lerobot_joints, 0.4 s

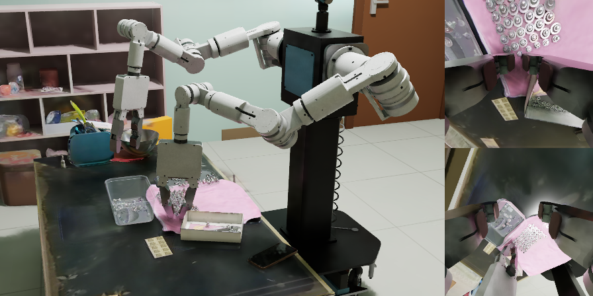R joints -18 85 68 -52 26 109 65, 692 -240 195, 18 5 -98, -77 -62 -17, 101. L joints -141 -114 152 -52 -31 94 45, 563 23 7, 8 -1 -100, -94 34 -8, 28. Camera 986 1676 887, -32 -88 -34, -94 34 0
{"right_j1.pos": -17.6, "right_j2.pos": 84.6, "right_j3.pos": 68.2, "right_j4.pos": -52.2, "right_j5.pos": 26.3, "right_j6.pos": 109.3, "right_j7.pos": 65.4, "right_grip.pos": 100, "left_j1.pos": -141.0, "left_j2.pos": -114.1, "left_j3.pos": 152.3, "left_j4.pos": -51.7, "left_j5.pos": -31.3, "left_j6.pos": 93.5, "left_j7.pos": 45.1, "left_grip.pos": 28}

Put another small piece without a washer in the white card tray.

{"right_j1.pos": -17.6, "right_j2.pos": 84.6, "right_j3.pos": 68.2, "right_j4.pos": -52.2, "right_j5.pos": 26.3, "right_j6.pos": 109.3, "right_j7.pos": 65.4, "right_grip.pos": 100, "left_j1.pos": -141.4, "left_j2.pos": -114.8, "left_j3.pos": 152.2, "left_j4.pos": -50.2, "left_j5.pos": -31.4, "left_j6.pos": 93.4, "left_j7.pos": 45.4, "left_grip.pos": 31}
